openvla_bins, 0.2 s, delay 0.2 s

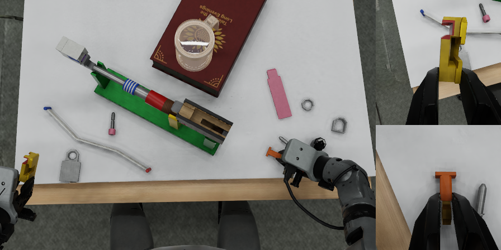R 207 70 939, -59 -15 80, 41 -90 13, 11. L -306 103 801, 13 -49 86, 97 23 -2, 18. Camera 952, 0 -18 -98

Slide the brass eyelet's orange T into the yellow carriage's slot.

128 126 119 128 128 128 0 128 128 128 128 128 128 0
